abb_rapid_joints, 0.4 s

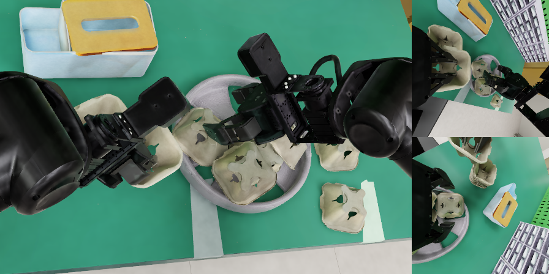R joints -54 -45 60 -99 -66 65 -2, 530 -140 144, 40 36 -84, 71 -70 4, 84. L joints -46 39 -57 -114 64 65 4, 448 10 163, 33 -56 -76, -87 -50 -1, 26. Camera 149 203 887, 39 -35 -85, -13 -93 33
T_ROB_R: MoveAbsJ [-54.4,-44.9,59.7,-99.1,-66.0,64.6,-1.5], vmax, fine, tool0;
T_ROB_R: g_MoveTo 84.0;
T_ROB_L: MoveAbsJ [-46.3,38.5,-56.5,-114.1,63.8,65.1,3.6], vmax, fine, tool0;
T_ROB_L: g_MoveTo 26.4;

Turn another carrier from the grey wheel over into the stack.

T_ROB_R: MoveAbsJ [-52.3,-44.7,61.6,-97.5,-62.8,60.4,-0.2], vmax, fine, tool0;
T_ROB_R: g_MoveTo 84.2;
T_ROB_L: MoveAbsJ [-48.7,39.9,-58.5,-108.5,58.2,60.9,-5.4], vmax, fine, tool0;
T_ROB_L: g_MoveTo 43.6;
